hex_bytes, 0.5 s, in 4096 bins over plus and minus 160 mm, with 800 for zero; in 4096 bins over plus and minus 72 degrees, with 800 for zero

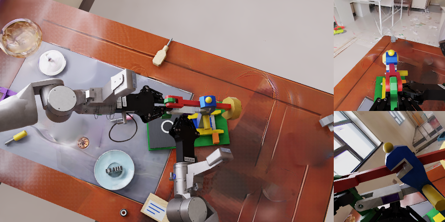R 45 941 302, -2 0 100, 73 68 2, 0. L 3 873 299, 93 36 8, 9 -2 -100, 12. Camera 1093, 0 95 31, 100 0 0

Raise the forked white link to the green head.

800800800800800800FFF8047FF81F7FC890800FFF
